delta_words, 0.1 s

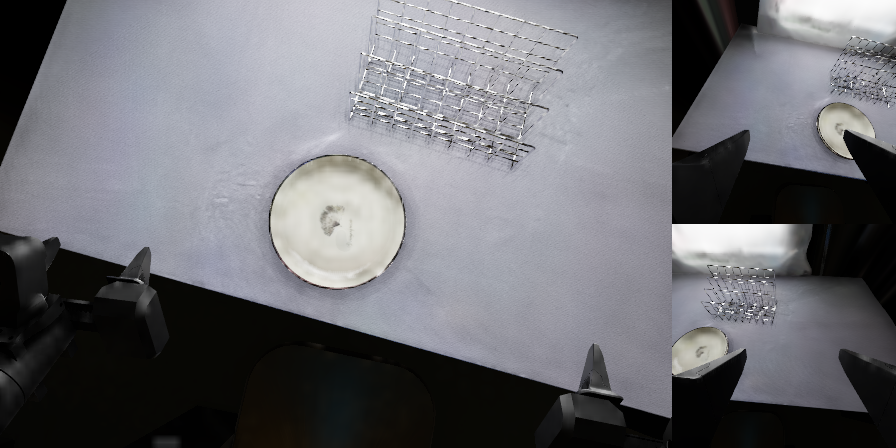R 251 453 -34, 15 64 76, 98 -1 -19, 86. L -216 493 64, 18 67 72, 98 -14 -12, 86. Camera 742, 0 98 18, 100 0 0

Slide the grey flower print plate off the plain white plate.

R open 1 L right 34 down 41 near 4 tipnear 5 ccw 6 tipright 12
